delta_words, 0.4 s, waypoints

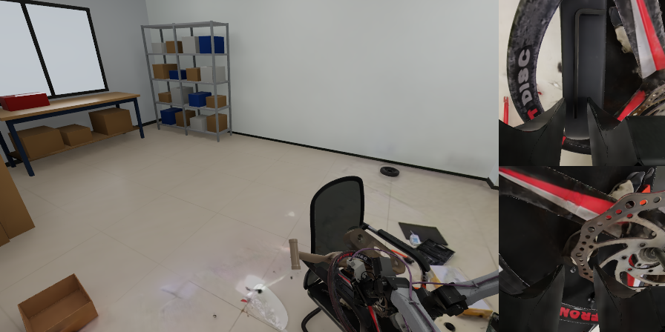R 593 1003 655, -60 75 28, -38 -58 72, 29. L 433 910 655, -36 77 53, 83 0 56, 21. Camera 1127, 0 43 90, 100 0 0

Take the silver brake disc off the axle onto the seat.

R left 8 down 10 away 5 tipaway 2 cw 1 open 1 L right 6 up 42 away 4 tipaway 3 tipright 1 open 1
